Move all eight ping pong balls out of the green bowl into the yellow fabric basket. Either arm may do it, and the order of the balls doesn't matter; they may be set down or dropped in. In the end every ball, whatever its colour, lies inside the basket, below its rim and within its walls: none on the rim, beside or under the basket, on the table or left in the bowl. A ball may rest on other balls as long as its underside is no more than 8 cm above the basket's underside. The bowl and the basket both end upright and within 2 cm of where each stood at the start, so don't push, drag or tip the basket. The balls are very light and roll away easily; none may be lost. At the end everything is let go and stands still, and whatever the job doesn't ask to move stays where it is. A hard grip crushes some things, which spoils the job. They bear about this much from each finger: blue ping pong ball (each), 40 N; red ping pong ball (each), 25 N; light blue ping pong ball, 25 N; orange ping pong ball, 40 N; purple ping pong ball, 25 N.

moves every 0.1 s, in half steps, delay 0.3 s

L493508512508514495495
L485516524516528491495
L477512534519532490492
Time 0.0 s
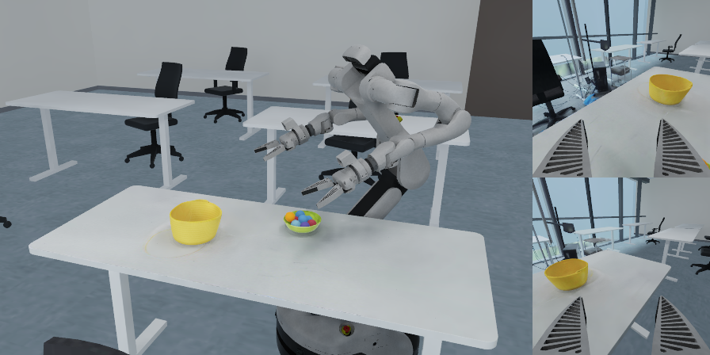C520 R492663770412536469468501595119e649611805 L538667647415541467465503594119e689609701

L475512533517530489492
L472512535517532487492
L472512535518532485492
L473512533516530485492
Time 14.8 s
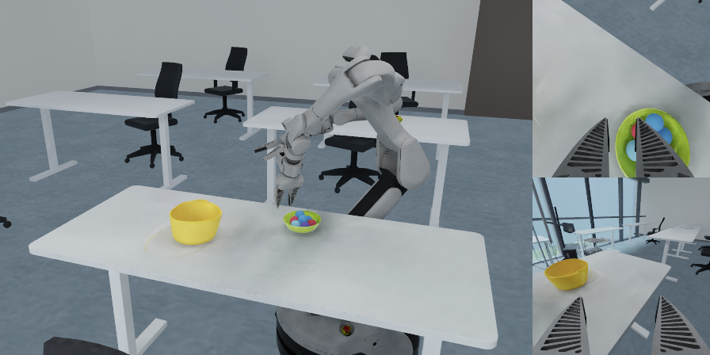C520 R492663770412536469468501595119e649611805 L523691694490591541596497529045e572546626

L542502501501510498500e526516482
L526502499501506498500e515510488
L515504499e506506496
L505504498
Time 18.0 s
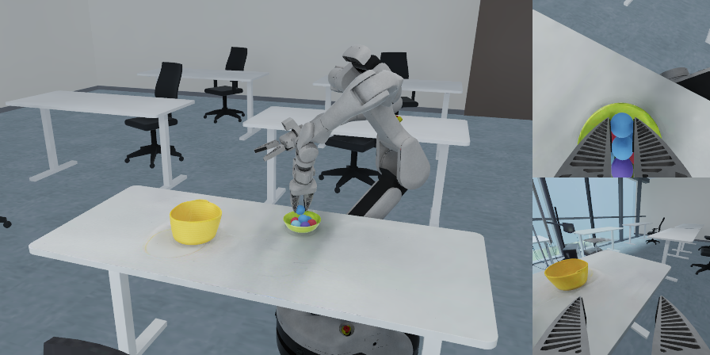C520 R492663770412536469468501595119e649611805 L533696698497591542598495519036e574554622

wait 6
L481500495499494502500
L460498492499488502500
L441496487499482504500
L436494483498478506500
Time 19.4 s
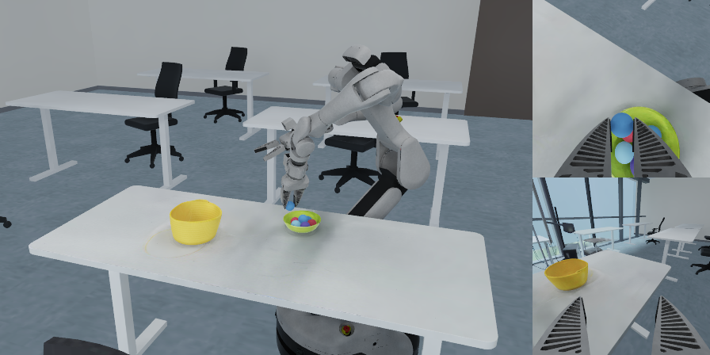C520 R492663770412536469468501595119e649611805 L519692695487591540594498534036e574552622

L434486482499478504500
L434486482498478506500
L433484484498478506500
L433484484498478506500
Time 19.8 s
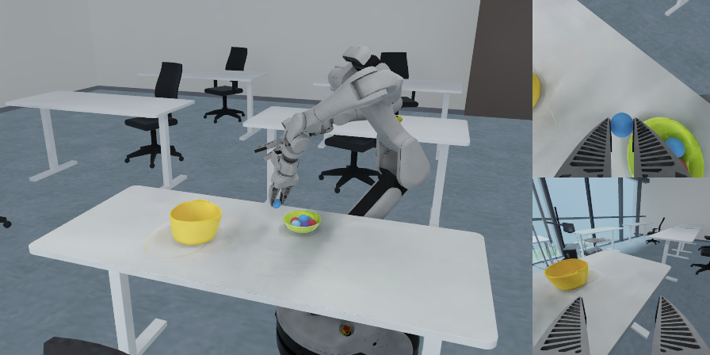C520 R492663770412536469468501595119e649611805 L506688692478590537587501549036e573551623

L434486482498478506500
L434486482499478504500
L433486484499478504500
L432488483498478506500
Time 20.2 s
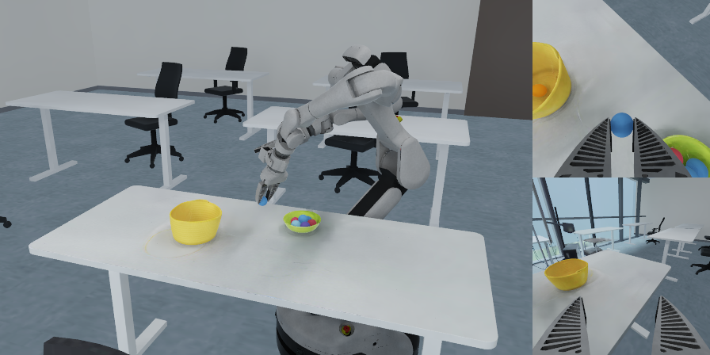C520 R492663770412536469468501595119e649611805 L492684689468589532578505563036e570550625

L433490484498478506500
L433490484499478504500
L433492486497478503500
L431494485496478505500
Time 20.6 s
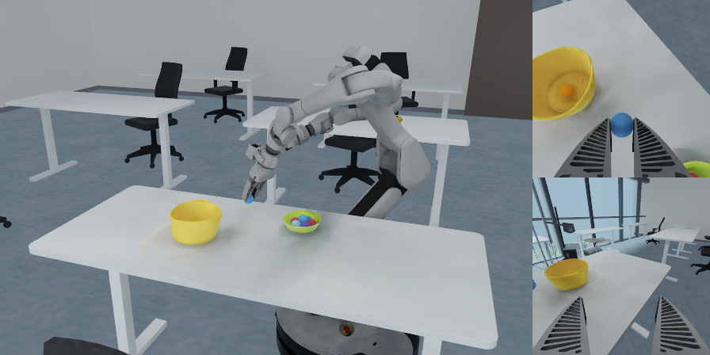C520 R492663770412536469468501595119e649611805 L478681686460588525566508575036e566550628

L433498486498478506500
L431500485500478504500
L428504486500478506500
L428506488498478506500
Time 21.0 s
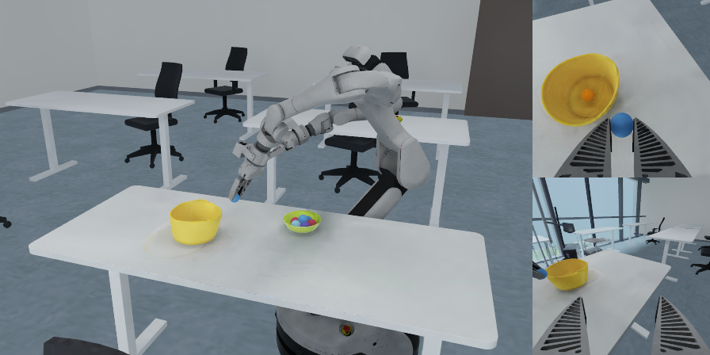C520 R492663770412536469468501595119e649611805 L465679683454587517552511585036e560551633

L433514492499478504500
L431520490498478506500
L436532489500478506500
L439538492500478506500
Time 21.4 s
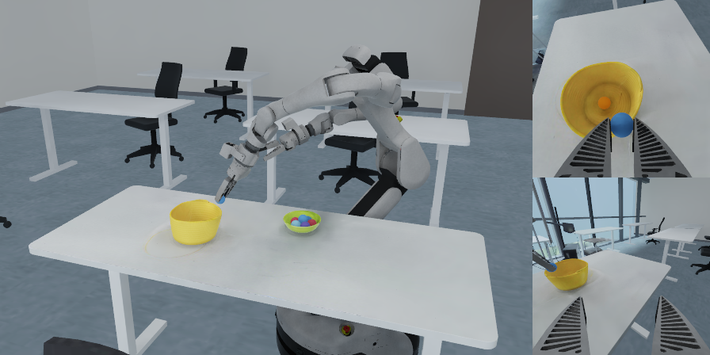C520 R492663770412536469468501595119e649611805 L451679679449586508537513592036e553555638

L451542495499480504500
L460542498499484504500
L472536500500488504500
L482528502501490503500
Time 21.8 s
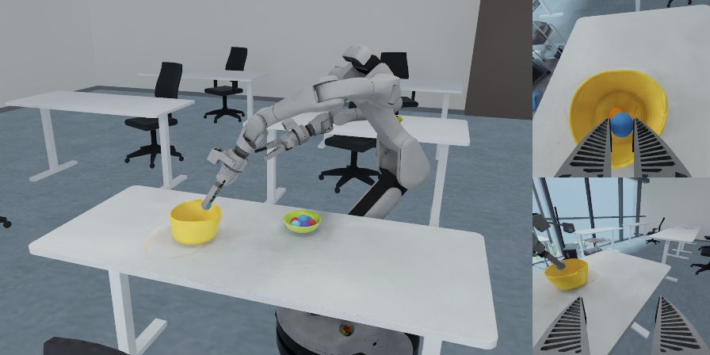C520 R492663770412536469468501595119e649611805 L440686677446584499522515596036e547561645

L489514502502494501514
L493504502500498500508
L516472504
L538444507
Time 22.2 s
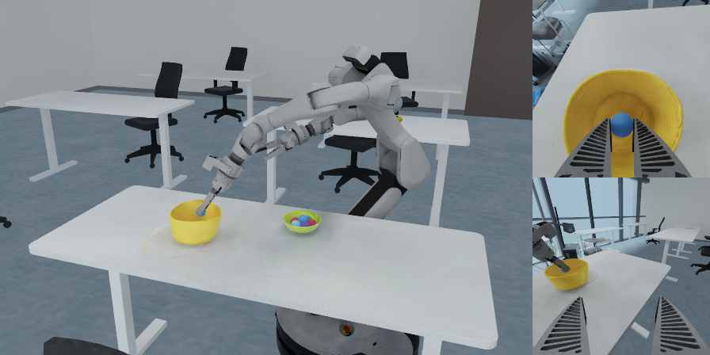C520 R492663770412536469468501595119e649611805 L436691676445583496515515598044e544565647

L551420506
L558414504
L533444502
L505478498
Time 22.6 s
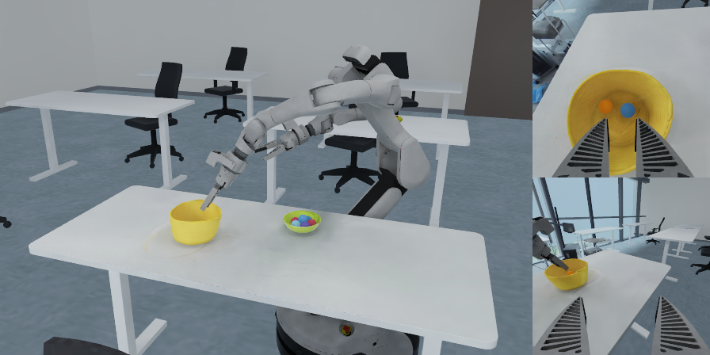C520 R492663770412536469468501595119e649611805 L443683678445584496515515598045e547561644

L499496497
hold
hold
hold
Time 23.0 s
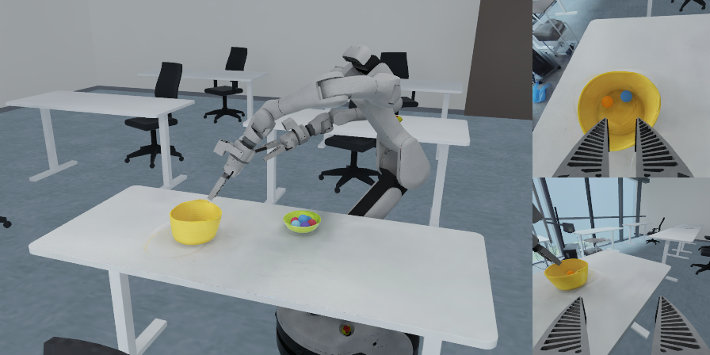C520 R492663770412536469468501595119e649611805 L447676678445583496515515598045e551556640

hold
L513506517499504497500e495498507
L554526561495514485500e483488530
L614552606488528468500e468476565
L669564626481540454500e459466594
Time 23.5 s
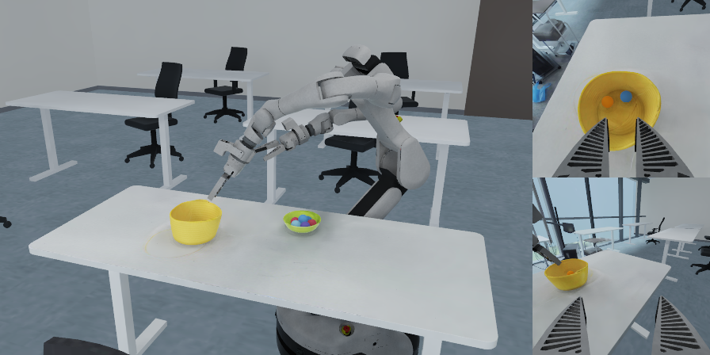C520 R492663770412536469468501595119e649611805 L450677681447585496517516597045e549554644

L712564608472546447500e459462617
L735554567465546445500e468462629
L734536520460544447500e480466631
L707516482460538453500e490474620
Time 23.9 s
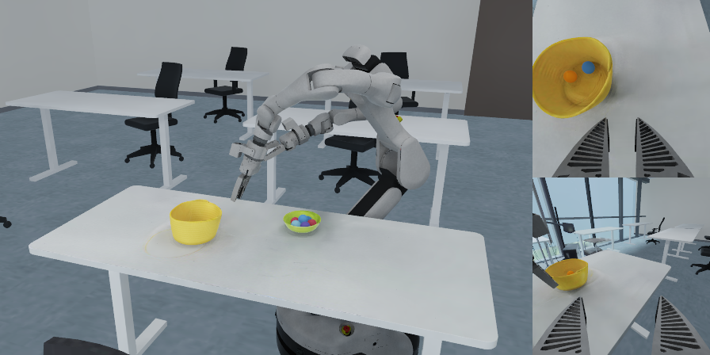C520 R492663770412536469468501595119e649611805 L481689701473596495543517589045e545550657

L658500464466530464500e499482596
L592494470478518479500e501490560
L535496485490508492500e501496526
L507500494
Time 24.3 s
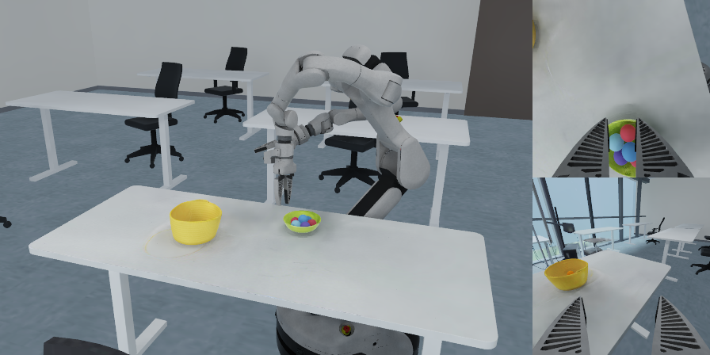C520 R492663770412536469468501595119e649611805 L524693700502596473570518570045e541545677

hold
hold
hold
hold
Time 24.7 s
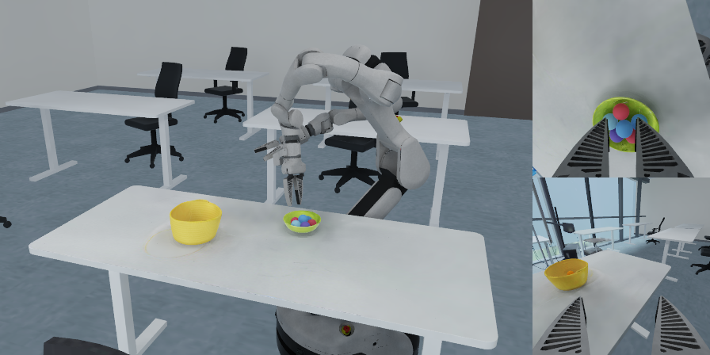C520 R492663770412536469468501595119e649611805 L528693698505595469572518566045e541545683

hold
L502518494
L502536490
L506554489
L506566489
L507556494
L505544498
L503532499
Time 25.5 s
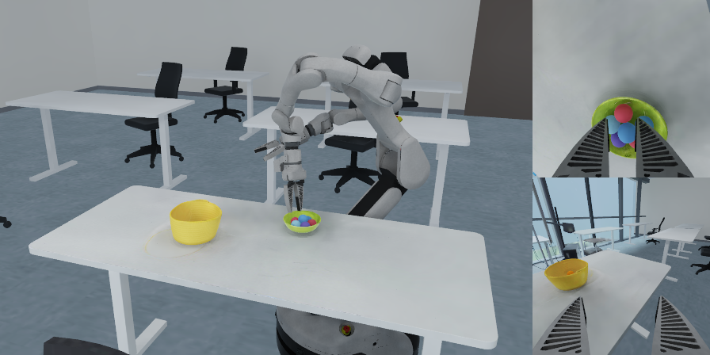C520 R492663770412536469468501595119e649611805 L529703694504595468573519565045e539551682

L502526501
L499518502502498501495
L499512502502498501495
L499508504502498501495
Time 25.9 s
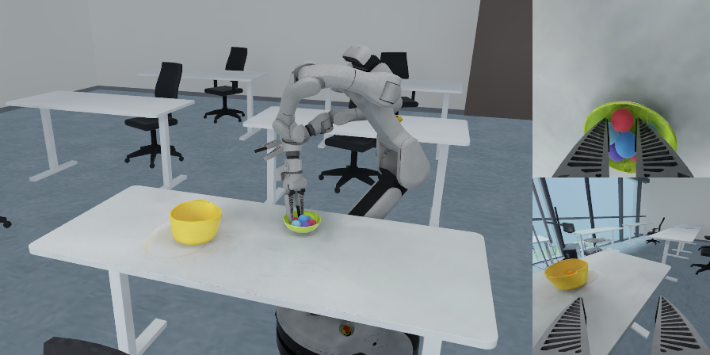C520 R492663770412536469468501595119e649611805 L530709692505595468573519566043e537556681

L499504504503498499495
L499504504503498499495
L497502503500498500495
L498498506
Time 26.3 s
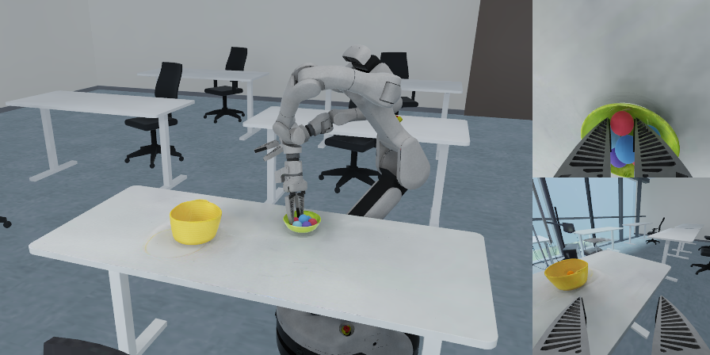C520 R492663770412536469468501595119e649611805 L530710693505595469573518566037e537557681

L498492506
L497472509502500501508
L495454513
L494446511
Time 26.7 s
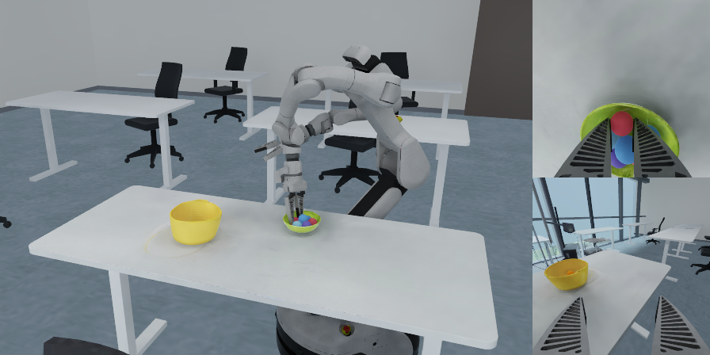C520 R492663770412536469468501595119e649611805 L530709693505595468573518566036e538555681

L491446507
L490450505
L489452502
L493472502
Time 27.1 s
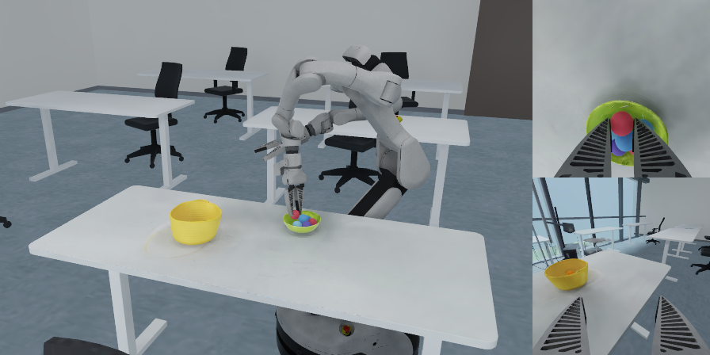C520 R492663770412536469468501595119e649611805 L528699696505595469573518566036e540549681

L497490501
L501496503
L501496503
L501498503
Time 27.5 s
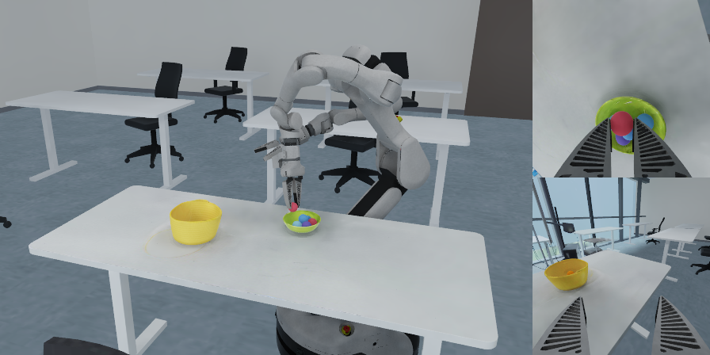C520 R492663770412536469468501595119e649611805 L527694696504595469573518566036e541545681

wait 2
L481498495501500503500
L461496490502500505500
L443492488505498508500
L435488487507498511500
L433484484507498511500
L435480485505498510500
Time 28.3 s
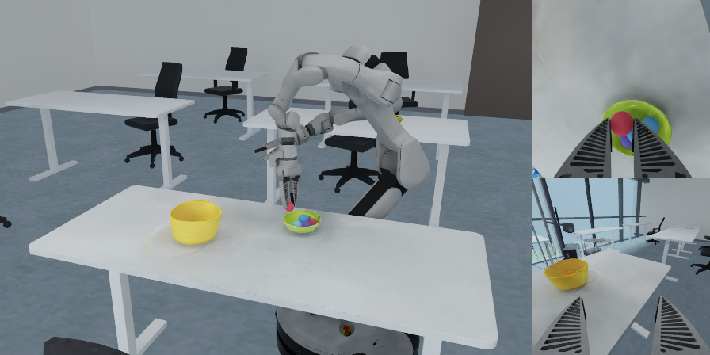C520 R492663770412536469468501595119e649611805 L518693694500596472572520567036e542545678

L433478484505498510500
L432476483507498511500
L432474483507498511500
L432474483505498510500
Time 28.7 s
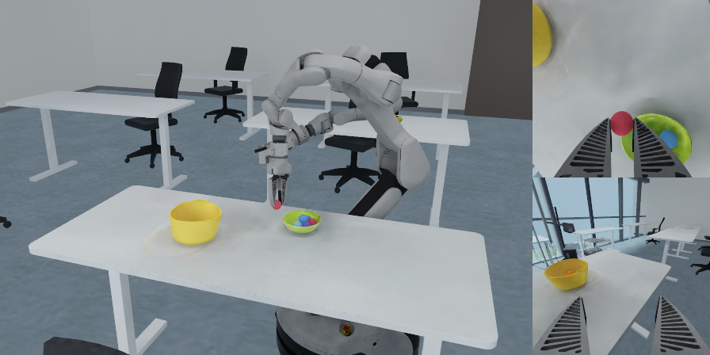C520 R492663770412536469468501595119e649611805 L505689692494597476569522569036e543544673

L432476481505498510500
L432476481507498511500
L434478482507498511500
L433480484505498510500
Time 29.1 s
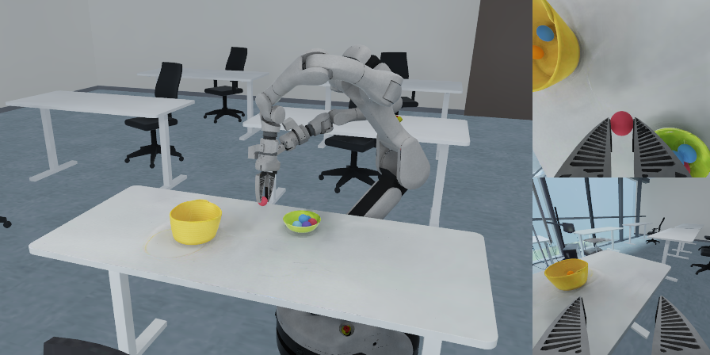C520 R492663770412536469468501595119e649611805 L491683689486597480567524570036e544543668

L435484485505498510500
L433484484507498511500
L433488484507498509500
L431490485507496509500e497506501
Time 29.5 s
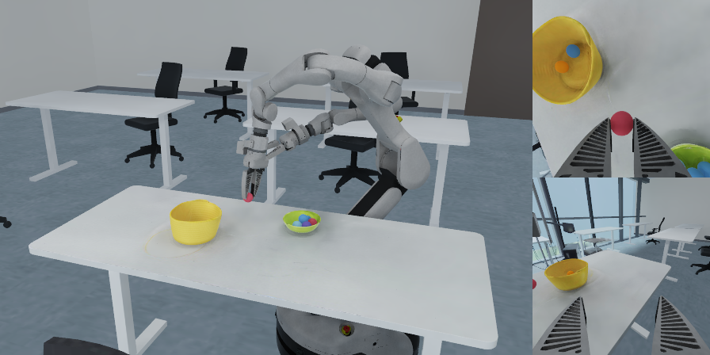C520 R492663770412536469468501595119e649611805 L479679686480596483565526572036e544543665

L430494487507496511500
L426496486506498513500
L430504487507500511500
L431512485505500510500
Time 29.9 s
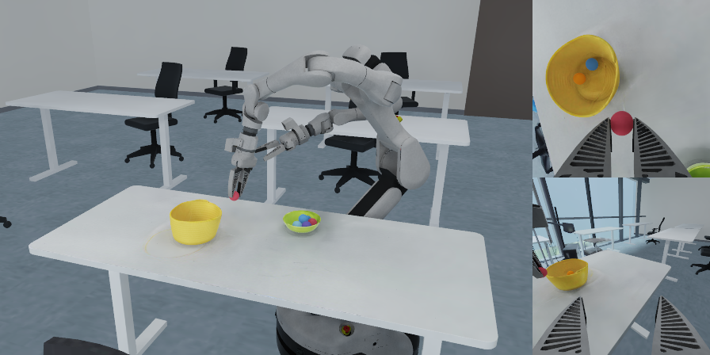C520 R492663770412536469468501595119e649611805 L465676683473596487561527574036e544544664

L433522486505498510500
L436530489507498509500
L440540489507498509500
L444548490505498510500
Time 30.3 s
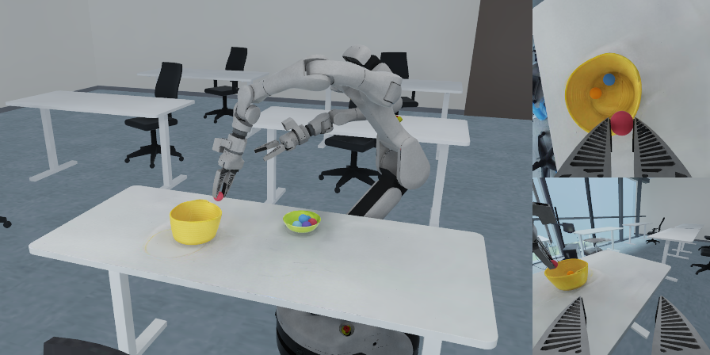C520 R492663770412536469468501595119e649611805 L450677680466594491558529576036e542549665

L458552493505500508500
L467552496505500508500
L477544498504500506500
L486536497502500505500
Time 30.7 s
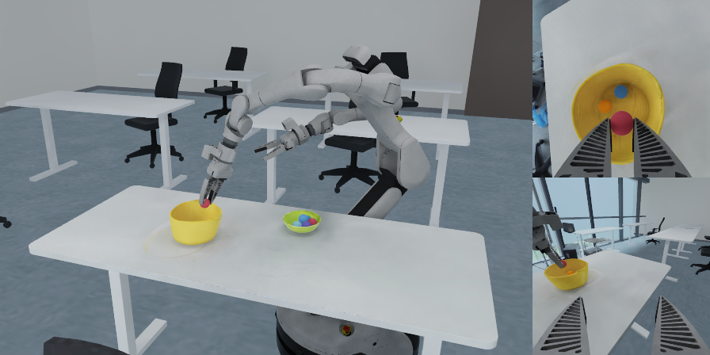C520 R492663770412536469468501595119e649611805 L439684677460591494555529578036e539557665

L494520500501500503514
L499508497500500500509
L519476501
L541448504
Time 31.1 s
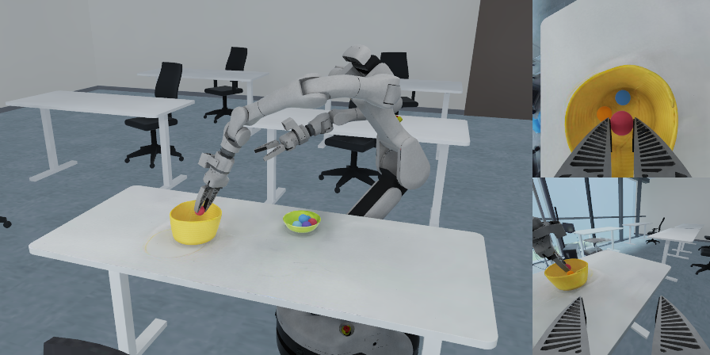C520 R492663770412536469468501595119e649611805 L435690677457590496554529579041e538561664

L556424505
L561416503
L536448500
L508480496
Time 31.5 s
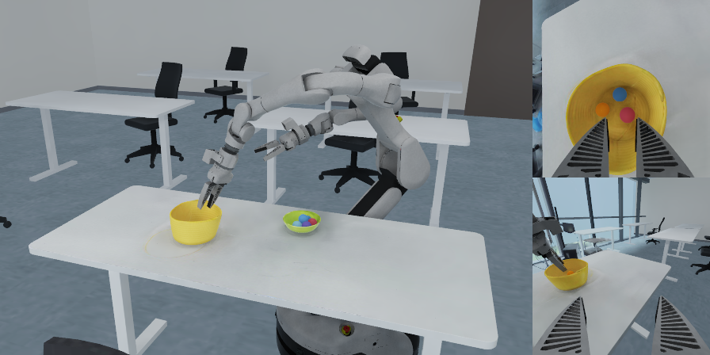C520 R492663770412536469468501595119e649611805 L443682678457590497554529579046e541555660

hold
hold
hold
hold
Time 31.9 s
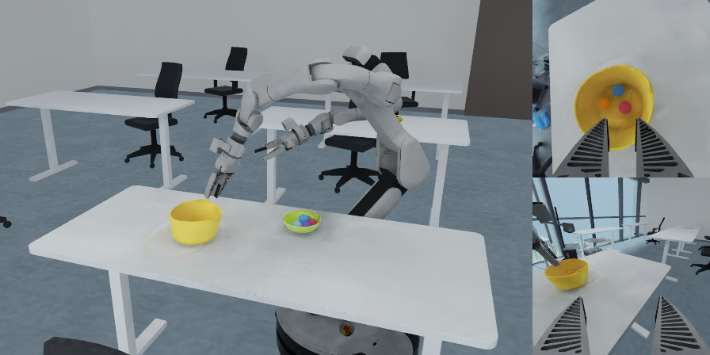C520 R492663770412536469468501595119e649611805 L447676678457590496554529579046e546548655

L502502505500502500500e500500500
L502504518502508501500e499498502
L501510537504518500500e498498506
L503512556506526500500e496500511
L513518575507534498500e494498515
L530522588508542495500e494498517
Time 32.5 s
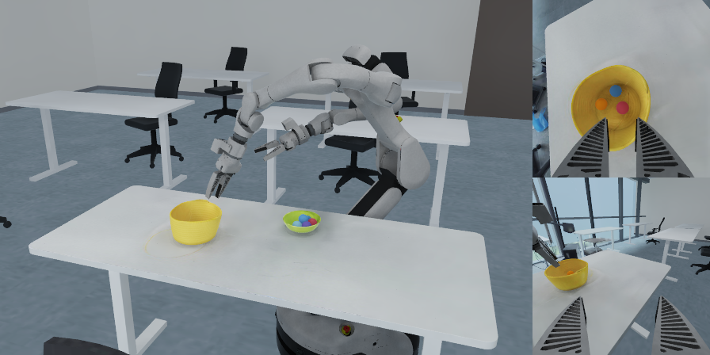C520 R492663770412536469468501595119e649611805 L448677681457590500559528576046e545548656

L551526593508548490500e493498519
L575530591506554485500e492498521
L602536582505560481500e494498521
L630538563503562475500e494498521
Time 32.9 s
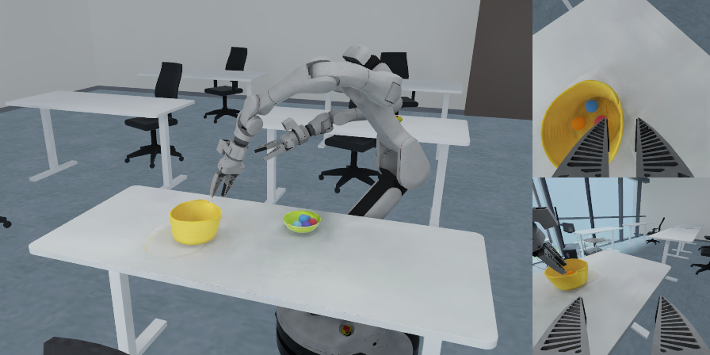C520 R492663770412536469468501595119e649611805 L454682697464592517579521558046e544548658

L651534541498564471500e495496519
L663530513495564468500e495496519
L668526483492560465500e495498519
L663516457488558464500e495498519
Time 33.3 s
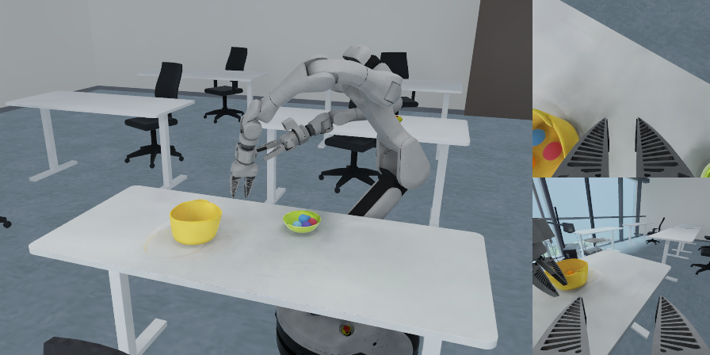C520 R492663770412536469468501595119e649611805 L480690710491596528598504518046e543547662

L650504440485552465500e496498518
L630496431486544469500e499496515
L604490432488538474500e498496510
L573488446490528481500e499498508
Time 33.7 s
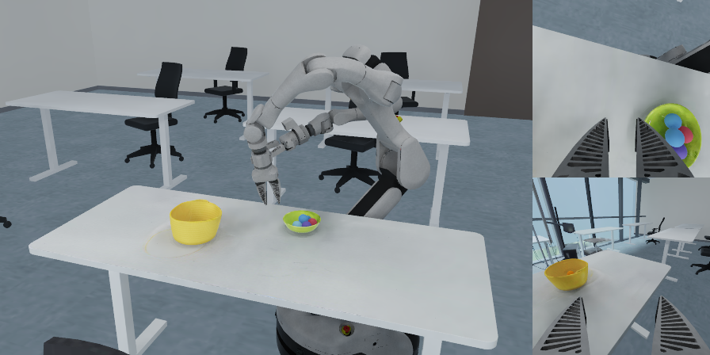C520 R492663770412536469468501595119e649611805 L513694701526595516595478478046e542547665

L542492466493516489500e500500506
L518498485498508495500e499500504
L506500496
hold
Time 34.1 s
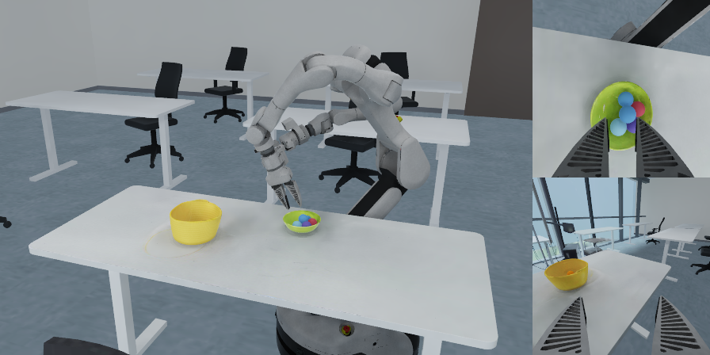C520 R492663770412536469468501595119e649611805 L529692690541591502585463463046e542547667

hold
hold
hold
hold
hold
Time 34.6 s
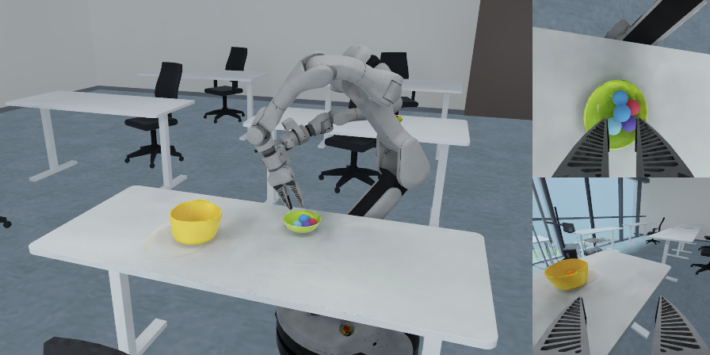C520 R492663770412536469468501595119e649611805 L530692690542591502584462462046e542547667

L506514500
L513528500
L523542502
L529548502
L526542503
L521532501
